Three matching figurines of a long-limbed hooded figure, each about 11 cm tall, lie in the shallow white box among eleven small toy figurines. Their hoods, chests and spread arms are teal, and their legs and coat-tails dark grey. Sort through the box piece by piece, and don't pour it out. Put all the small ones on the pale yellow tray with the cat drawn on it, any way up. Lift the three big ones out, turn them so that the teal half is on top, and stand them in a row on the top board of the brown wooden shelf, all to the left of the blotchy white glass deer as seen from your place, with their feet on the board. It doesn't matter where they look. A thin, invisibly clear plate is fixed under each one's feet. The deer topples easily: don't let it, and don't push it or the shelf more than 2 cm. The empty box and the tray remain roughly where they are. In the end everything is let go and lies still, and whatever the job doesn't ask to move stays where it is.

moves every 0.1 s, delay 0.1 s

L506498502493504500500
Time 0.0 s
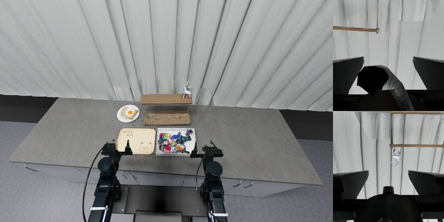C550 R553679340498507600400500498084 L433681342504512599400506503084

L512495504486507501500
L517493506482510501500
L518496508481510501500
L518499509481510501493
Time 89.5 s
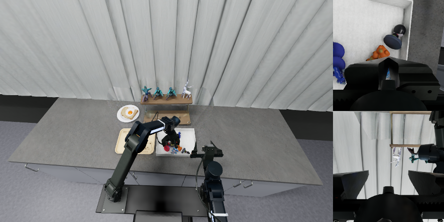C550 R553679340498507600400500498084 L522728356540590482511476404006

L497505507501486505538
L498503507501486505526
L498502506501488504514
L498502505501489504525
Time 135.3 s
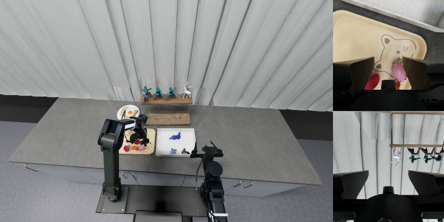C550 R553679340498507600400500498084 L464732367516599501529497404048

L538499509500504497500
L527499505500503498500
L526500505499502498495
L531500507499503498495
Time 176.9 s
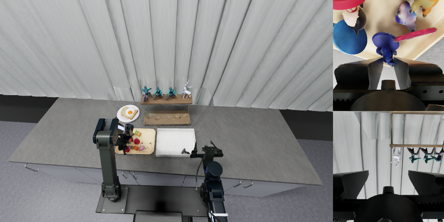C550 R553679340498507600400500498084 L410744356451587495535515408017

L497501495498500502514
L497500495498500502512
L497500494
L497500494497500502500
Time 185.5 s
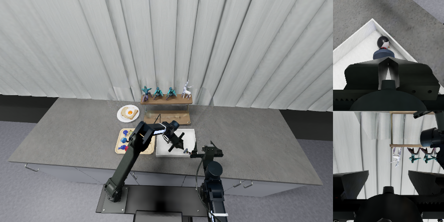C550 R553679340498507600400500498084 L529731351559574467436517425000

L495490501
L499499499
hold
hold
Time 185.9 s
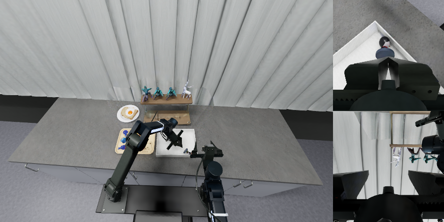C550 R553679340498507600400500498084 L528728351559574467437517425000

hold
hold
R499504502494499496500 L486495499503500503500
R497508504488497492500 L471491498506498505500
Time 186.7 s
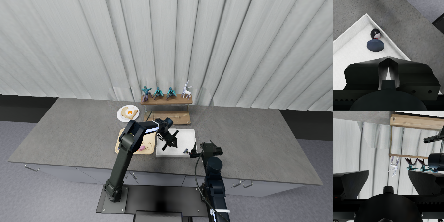C550 R553682341497523597401509494084 L515724349553580474436518425000

R498505502493497495500 L473493503507497506500
R498505502493497495493 L473494503507498506500
R498506503491496494493 L467493500508498506500
R497507503489495494500 L462489500509497507500
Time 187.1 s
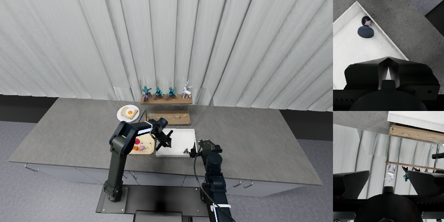C550 R552685342495534594402515489078 L504721348548586482437519424000

R497505502492496496500 L472492503507498506500
R497506502493496496500 L472493502507498506500
R497507503491496495500 L466492499507498507500
R497507504490495495500 L460490501509497508500
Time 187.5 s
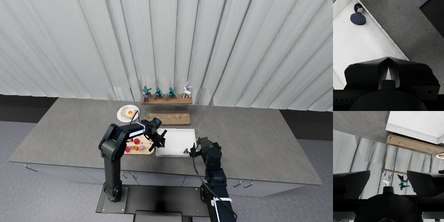C550 R551688343493546589403519482078 L492717347542590490438521424000

R498505503493496496500 L471493502507498506500
R498506503493495496493 L472493500507498507500
R497508503491495496494 L467492499507498507500
R497509504490494495500 L460489501509497508500
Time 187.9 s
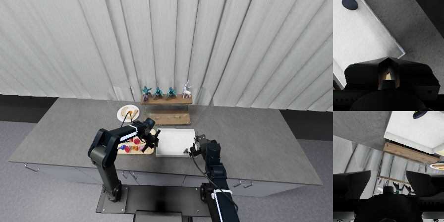C550 R550690345491556583406522475072 L481714346536593499439523424000

R497506502492495497500 L470493501507498507500
R497506502492494497500 L471493500507498507500
R497508503491494497500 L466492500507498507500
R497510504490493496500 L459489501509497508500
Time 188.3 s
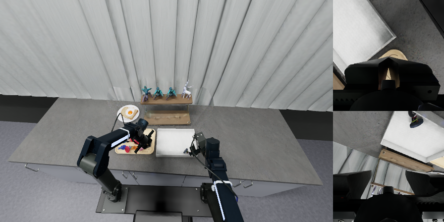C550 R550693346489565575409523466072 L469710346529596508439524424000

R497507502493495497500 L470492500507498507500
R497508502493494498492 L471492500506498507500
R497510503491493498492 L466491500507498507500
R496511504489492498500 L459489500509497509500
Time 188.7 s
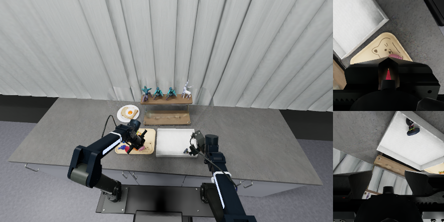C550 R549697347487574566412523457065 L457707345521596516440526424000

R497508502492494498500 L470492500507498507500
R497509501492494499495 L470492500506498507500
R497511502491493499495 L465490499507498508500
R496512503490492499500 L460488499508498509500
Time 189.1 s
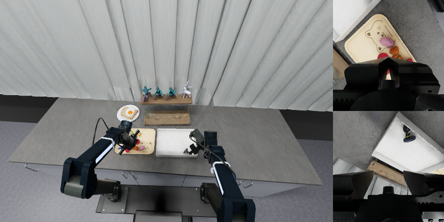C550 R549700349484581556417520449061 L445704344513596525440527424000

R496509501492494499500 L471491499506499507500
R496512502490492499500 L471492499506498507500
R495518503487490500500 L465490499508498508500
R496515501489492500500 L472491500507498507500
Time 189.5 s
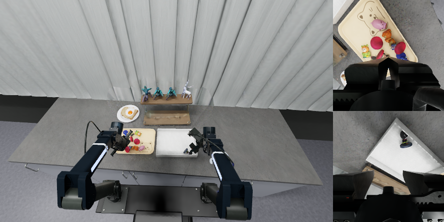C550 R548705350482588544422514439060 L434700343505595532441528425000

R496516500488491501491 L487495502504500504500
R495520501486488501491 L495498502
R494526500483486502490 L497498502
R494527499482486503494 L498498503
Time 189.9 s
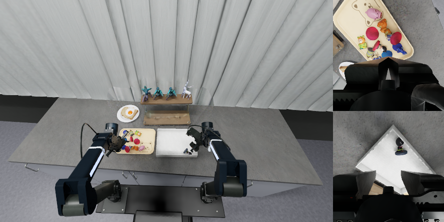C550 R547712352478594525431503428050 L431700342502594534440528425000

R494528497483486505491 L498498503
R493528495483486506494 L498498503
R493526494484488506491 L498499502
R493523494486490506493
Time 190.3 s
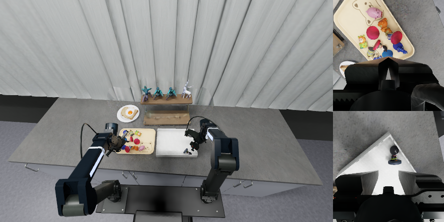C550 R546723353472596502443485419039 L431699343502594535439529426000

R494519493488491506500
R495511493492494505500
R496509493493496505494
R496509493493497505494
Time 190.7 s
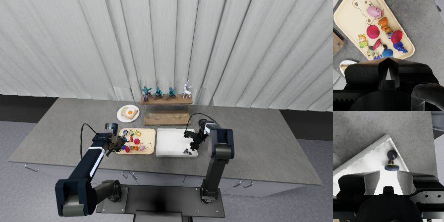C550 R545728352469595491451476416033 L430699343502594535440529426000

R495510492492497504500
R495509492493496504500
R495508493493496505500
R495508492493497505500
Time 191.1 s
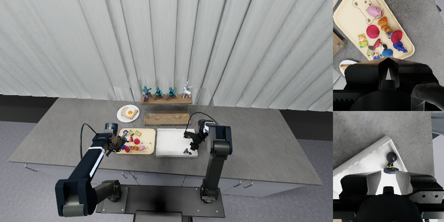C550 R544731352467593484455470416030 L430699343501594535440529426000

R495508492493497504500
R496505493495498503500
R496502493496499503500
R496500494497500503500
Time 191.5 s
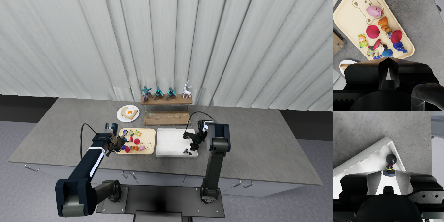C550 R544733351466592481458467416030 L430699343501594535440529426000

R496500494497500503500
R496501494497500502500
R497501494497500502500
R498501495497500502500
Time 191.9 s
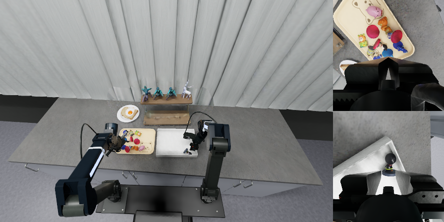C550 R544733351465591480458465416030 L430699343501594535440529426000

R498500496
R499500498
hold
hold
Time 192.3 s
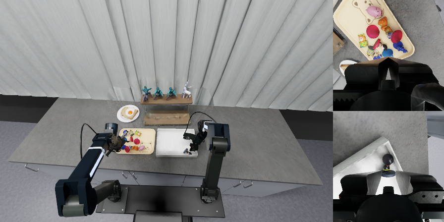C550 R543733350464591478458463417030 L430699343501594535440529426000

R496511500502498503500
R491522499504496507500
R490525498504497506500
R490521500503499503500
R492515501
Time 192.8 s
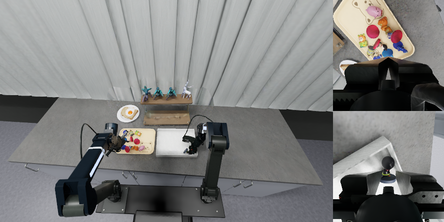C550 R540741348459589479464463415030 L430699343501594535440529426000

R494511500
R498506501501500499470
R499503501501500499470
R500501500500500499482
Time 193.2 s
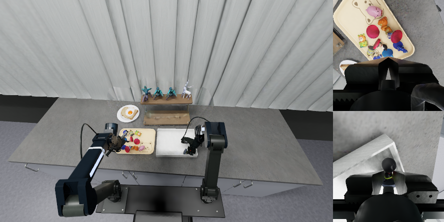C550 R539744348458589480464464414019 L430699343501594535440529426000

R500501500500500499482
R500501500500500499482
R499491500
R499480501
R495467502
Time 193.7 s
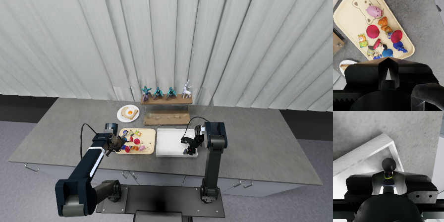C550 R538741348459589480464464414019 L430699343501594535440529426000

R491460503
R493473500
R498489498
R500498498
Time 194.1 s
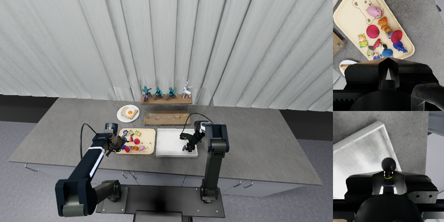C550 R536731349460589480465464414019 L430699343501594535440529426000

R500498499
R500498499
hold
hold
hold
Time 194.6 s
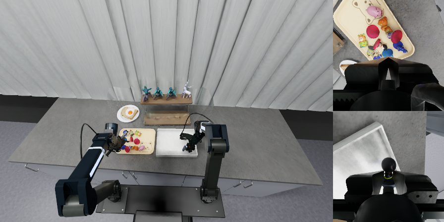C550 R536731349460589479464464414019 L430699343501594535440529426000

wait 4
R487500508500508501490
R474500515500515501490
R477500515501513501490
R476500517501515500490
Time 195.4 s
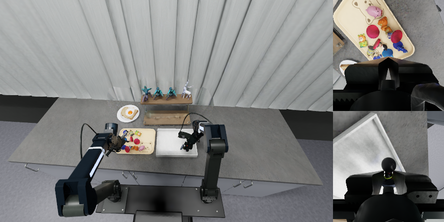C550 R529731352457589484454463419019 L430699343501594535440529426000

R473500519501518499490
R477500516501514500490
R476500517501515501490
R473500520501518500490
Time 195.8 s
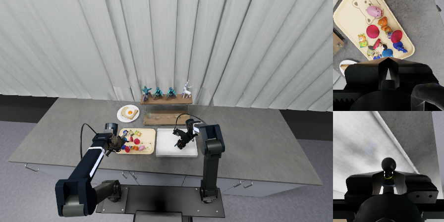C550 R521731356455589492439463430019 L430699343501594535440529426000

R478500518502513500490
R477500519501515499490
R474501522501518499490
R479502519502514499490
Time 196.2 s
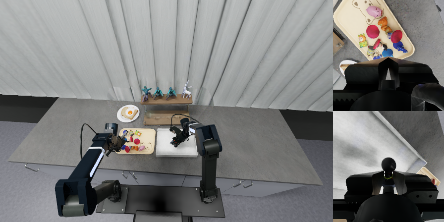C550 R511730362454589501427463443019 L430699343501594535440529426000

R478503519501515499490
R476503523501519498490
R480502519502514499490
R478502519502515499490
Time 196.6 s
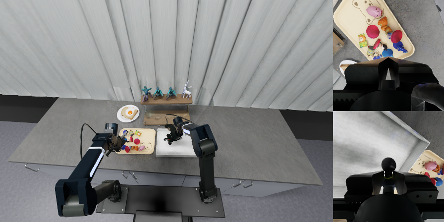C550 R501731366455589508418463456019 L430699343501594535440529426000

R475502523502519499490
R479502520502515499490
R478501520502515499490
R475503524502519498490
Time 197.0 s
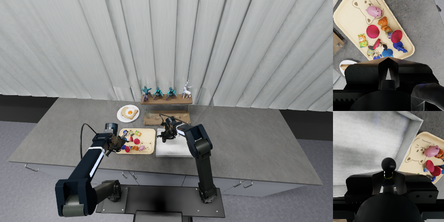C550 R492731371458589515412463472019 L430699343501594535440529426000

R480502520503515498490
R478502519502515499490
R476502523502519499490
R481503518502515499490
